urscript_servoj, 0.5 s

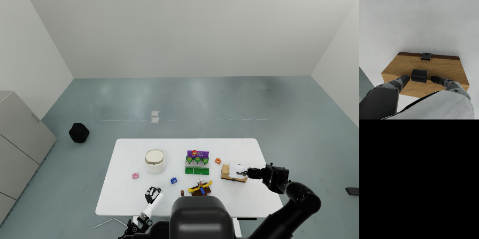R joints 116 -51 -62 87 -126 -26 19, 409 -322 67, 16 -25 -96, 24 95 -21, 35, tips -25 132 202, -32 183 214, -39 127 163, -60 130 156, -81 134 150. L joints 25 26 -64 -118 -101 -3 10, 342 208 98, 91 35 -23, 34 -94 -11, 0, tips 29 123 188, 30 160 196, 37 127 148, 58 132 141, 79 136 135. Camera -72 22 1126, 69 1 -73, -2 -100 -3
servoj([2.0297, -0.8952, -1.0774, 1.5258, -2.2032, -0.4576, 0.3233]) # right
rq_move(159) # right
set_thumb([-0.025, 0.132, 0.202]) # right
set_index([-0.032, 0.183, 0.214]) # right
set_middle([-0.039, 0.127, 0.163]) # right
set_ring([-0.060, 0.130, 0.156]) # right
set_little([-0.081, 0.134, 0.150]) # right
servoj([0.4344, 0.4542, -1.1118, -2.0515, -1.7696, -0.0493, 0.1738]) # left
rq_move(255) # left
set_thumb([0.029, 0.123, 0.188]) # left
set_index([0.030, 0.160, 0.196]) # left
set_middle([0.037, 0.127, 0.148]) # left
set_ring([0.058, 0.132, 0.141]) # left
set_little([0.079, 0.136, 0.135]) # left

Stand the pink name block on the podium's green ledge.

servoj([2.1403, -0.9328, -1.0892, 1.5872, -2.1764, -0.4066, 0.3872]) # right
rq_move(145) # right
set_index([-0.032, 0.182, 0.214]) # right
